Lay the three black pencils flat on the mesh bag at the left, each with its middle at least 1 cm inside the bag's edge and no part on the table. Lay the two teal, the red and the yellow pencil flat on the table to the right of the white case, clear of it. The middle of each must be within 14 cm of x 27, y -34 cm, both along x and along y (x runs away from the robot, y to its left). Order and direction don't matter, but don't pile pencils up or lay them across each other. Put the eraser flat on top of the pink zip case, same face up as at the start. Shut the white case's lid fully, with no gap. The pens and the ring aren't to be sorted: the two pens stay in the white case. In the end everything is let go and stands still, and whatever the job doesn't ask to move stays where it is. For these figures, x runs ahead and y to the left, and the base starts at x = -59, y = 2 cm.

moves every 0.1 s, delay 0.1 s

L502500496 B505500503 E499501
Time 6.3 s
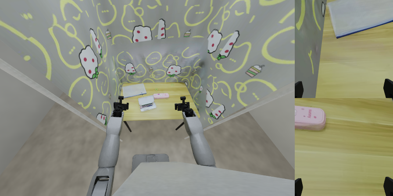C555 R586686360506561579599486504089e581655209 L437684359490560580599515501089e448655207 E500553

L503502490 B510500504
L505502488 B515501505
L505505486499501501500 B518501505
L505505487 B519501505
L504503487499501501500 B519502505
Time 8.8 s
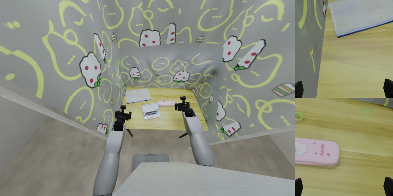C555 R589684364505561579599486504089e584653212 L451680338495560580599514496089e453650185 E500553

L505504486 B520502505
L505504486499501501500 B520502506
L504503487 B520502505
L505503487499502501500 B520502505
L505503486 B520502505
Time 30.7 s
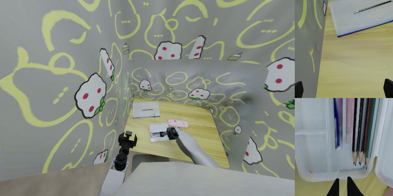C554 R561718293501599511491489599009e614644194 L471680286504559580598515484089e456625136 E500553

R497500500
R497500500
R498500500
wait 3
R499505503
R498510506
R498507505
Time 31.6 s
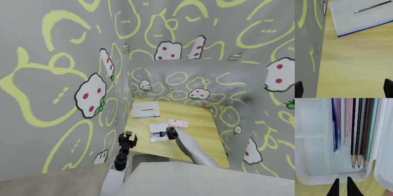C554 R561720294500599511491489599009e613644195 L471680286504559580598515484089e456625136 E500553

R498505504
R498505504
R498506504
R498505504
R499504502
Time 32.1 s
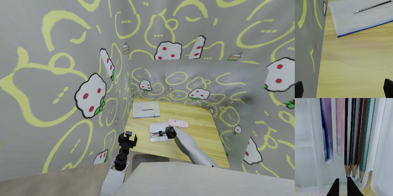C554 R560723296500599511491489599009e611645197 L471680286504559580598515484089e456625136 E500553

R499503502
R497503500
R494502499
R493502499
R496501499
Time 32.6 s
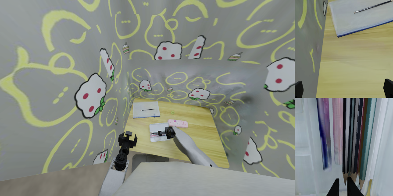C554 R557724296499599511490489599009e610646197 L471680286504559580598515484089e456625136 E500553

hold
R502500501
R502499501
R502500501
hold
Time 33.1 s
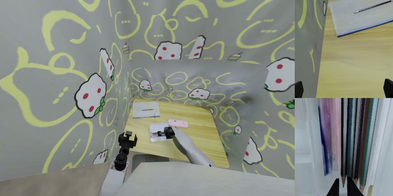C554 R557724295500599511491489599009e609646197 L471680286504559580598515484089e456625136 E500553

hold
R501500500500500500495
R500500500500500500495
hold
hold
hold
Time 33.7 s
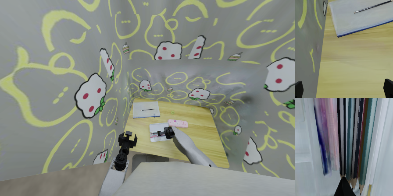C554 R557724296500599511491489599000e610646197 L471680286504559580598515484089e456625136 E500553

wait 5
R503499499499500500510
R506498498500500500510
R505498498500500500507
R506498497
R506497497
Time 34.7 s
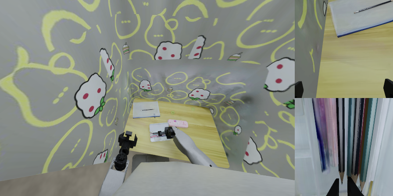C554 R559724295500599511491489599009e610645197 L471680286504559580598515484089e456625136 E500553

R505497498
R502499498
hold
R498499499
R498499499
R499499499
hold
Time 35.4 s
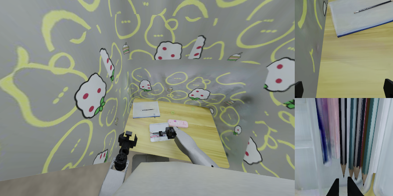C554 R560723295500599511491489599009e611645196 L471680286504559580598515484089e456625136 E500553

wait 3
R498502500
R496504501500499500500
R495504501
R494504501
R492503501
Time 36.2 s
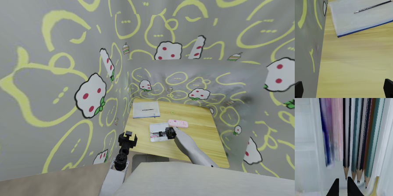C554 R560725295500599510490490599009e611645196 L471680286504559580598515484089e456625136 E500553

R491502501
R494501501
R498500502
R500500502
R500500502
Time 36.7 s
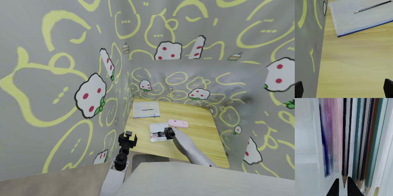C554 R557725295500599511490489599009e610646197 L471680286504559580598515484089e456625136 E500553

hold
hold
R499500501500500500495
R499500501500500500495
hold
hold
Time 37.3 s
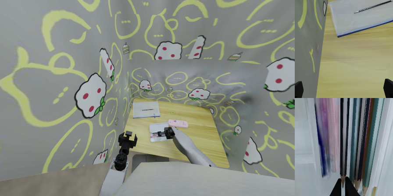C554 R557725295500599511490489599004e610646197 L471680286504559580598515484089e456625136 E500553

hold
R500500499500500500506
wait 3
R502497499
R504495499
R503490498
R502487498
R502478501
R500471504
R497462510
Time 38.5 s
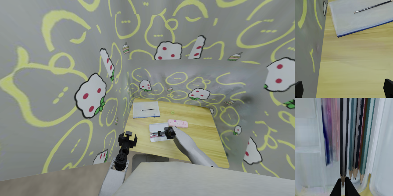C554 R556718294499599510490490599004e611645197 L471680286504559580598515484089e456625136 E500553

R494457515
R491455520503500500500
R490456522503500500500
R487464526502500500500
R485470534
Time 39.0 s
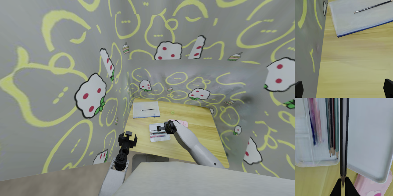C554 R552697302500599512490488599004e611645206 L471680286504559580598515484089e456625136 E500553

R484479543503501500500
R480487546504501501500e485503543
R479497545e484502542
R482501545502500500500
R485506547
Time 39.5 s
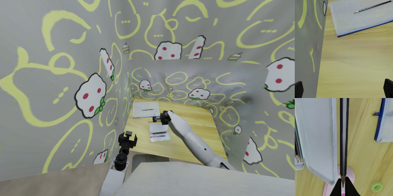C554 R543693323500599516492484598004e604647224 L471680286504559580598515484089e456625136 E500553

R482511545502500501500
R482519540502500501500
R483523537
R483526535
R483525536501500501500
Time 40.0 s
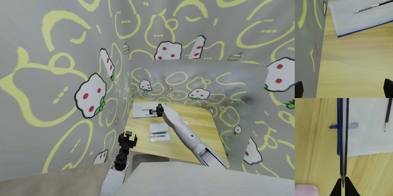C554 R536703343501598519492481598004e590646238 L471680286504559580598515484089e456625136 E500553

R483523537
R484525535
R487525526500500501500
R491524518
R495521507
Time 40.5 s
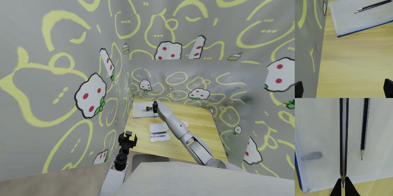C554 R529715358500598522492478597004e578644249 L471680286504559580598515484089e456625136 E500553

R499521501
R500515499
R500510499
R498505500
R498503501
